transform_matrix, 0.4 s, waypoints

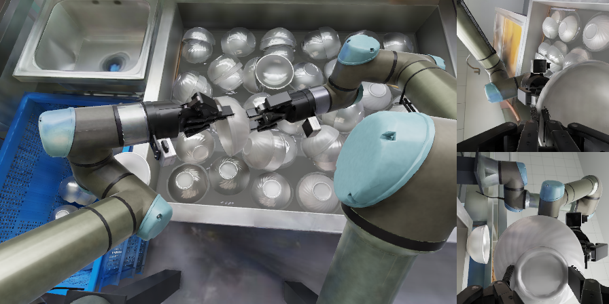R 522 -44 340, -41 89 17, 7 -15 99, 64. L 500 4 420, 38 -82 -42, -18 38 -91, 7. Camera 246 -47 901, 32 7 -94, 7 -100 -5
right matrix: -0.908 0.070 -0.413 0.522 -0.419 -0.154 0.895 -0.044 -0.001 0.986 0.169 0.340; gripper: 0.064
left matrix: -0.907 -0.177 0.383 0.500 -0.422 0.380 -0.823 0.004 0.000 -0.908 -0.419 0.420; gripper: 0.007

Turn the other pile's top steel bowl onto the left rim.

right matrix: -0.912 0.069 -0.405 0.517 -0.411 -0.115 0.904 -0.076 0.016 0.991 0.133 0.336; gripper: 0.087
left matrix: -0.905 -0.259 0.336 0.505 -0.424 0.552 -0.718 0.047 0.000 -0.792 -0.610 0.428; gripper: 0.000
